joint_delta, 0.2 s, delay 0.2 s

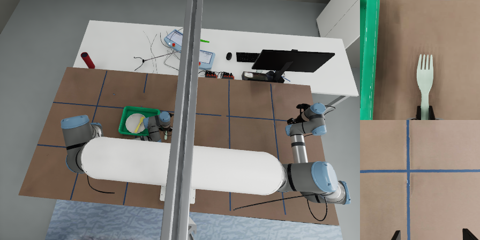R joints 91 -94 93 -87 131 2, 482 -844 208, 4 -6 -100, 1 -100 6, 87. L joints -28 -124 -91 -96 -110 -71, 405 144 28, 0 0 -100, 0 -100 0, 14. Camera -144 -1 1610, 39 2 -92, 9 -100 1

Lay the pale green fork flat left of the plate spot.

L503499507493502498516
